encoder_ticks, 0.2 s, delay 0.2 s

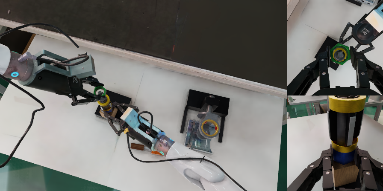R joints 53 -73 -65 60 -32 -23 -29, 456 187 121, 41 87 -27, 91 -42 0, 35. L joints -129 38 101 -68 56 75 -33, 458 187 275, 22 -49 -84, -92 -39 -1, 37. Camera 232 5 931, 34 7 -94, 20 -98 0
2649,1217,1310,2728,1686,1785,1717,35,580,2484,3203,1275,2682,2907,1676,37

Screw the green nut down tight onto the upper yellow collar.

2649,1217,1310,2728,1686,1785,1717,0,600,2467,3207,1239,2693,2867,1669,0
